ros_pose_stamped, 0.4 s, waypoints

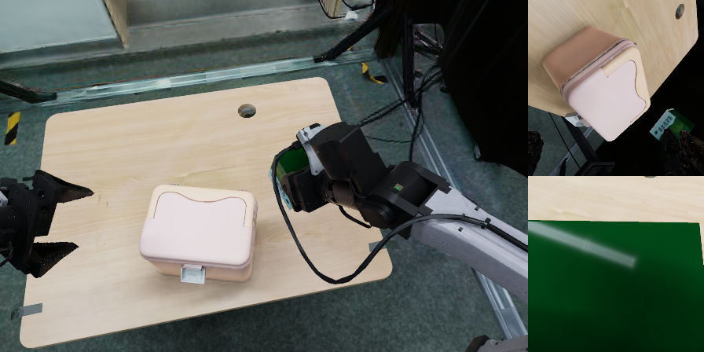R 377 -72 210, 59 30 -75, 33 -94 -12, 70. L 338 301 279, 33 -53 -78, 62 -50 61, 94. Camera 72 57 810, 47 -9 -88, -19 -98 0
right_pose: {position: {x: 0.3774, y: -0.0717, z: 0.2104}, orientation: {x: -0.926, y: -0.134, z: -0.335, w: 0.116}}
right_gripper: {position: 0.0697}
left_pose: {position: {x: 0.3379, y: 0.3014, z: 0.2792}, orientation: {x: 0.864, y: 0.379, z: 0.047, w: 0.330}}
left_gripper: {position: 0.0940}

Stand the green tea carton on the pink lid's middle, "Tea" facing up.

right_pose: {position: {x: 0.4217, y: 0.0590, z: 0.3180}, orientation: {x: -0.881, y: -0.054, z: -0.347, w: 0.315}}
right_gripper: {position: 0.0643}
left_pose: {position: {x: 0.3662, y: 0.2913, z: 0.2792}, orientation: {x: 0.720, y: 0.529, z: -0.107, w: 0.436}}
